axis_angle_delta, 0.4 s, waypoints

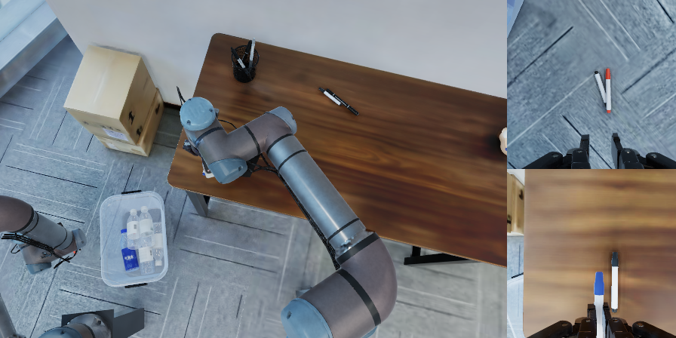R 490 -25 832, 0 0 -100, -32 -95 0, 9. L 409 711 191, 12 7 -99, -51 86 0, 26. Camera 138 -74 1854, 28 -8 -96, -10 -99 5

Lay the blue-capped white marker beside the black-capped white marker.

right position: 0.0 0.0 0.0; gripper: 0.0
left position: -1.4 2.4 -7.4; rotation: -0.39 0.53 0.75 2.1; gripper: 2.6
